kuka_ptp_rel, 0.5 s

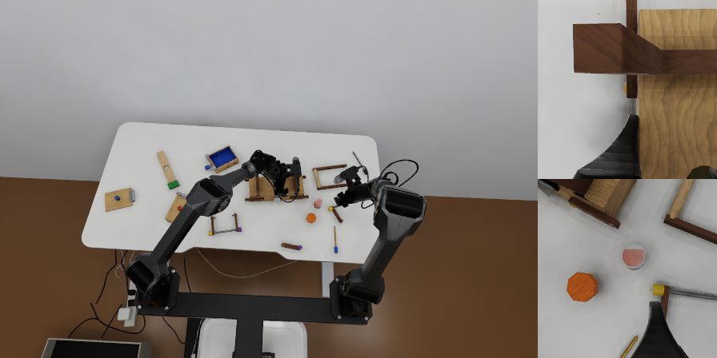R joints -12 110 -49 50 28 -92, 352 -303 144, 29 31 -91, 58 -81 -9, 49. L joints -38 155 -124 -17 47 57, 430 -89 58, 2 -31 -95, -99 -11 2, 84. Camera -146 -27 1200, 47 0 -89, 5 -100 2

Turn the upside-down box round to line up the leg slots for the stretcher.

R: GRIP(49.4)
L: PTP_REL {A1 0.11, A2 0.15, A3 -0.07, A4 -0.04, A5 -0.21, A6 0.20}
L: GRIP(48.2)
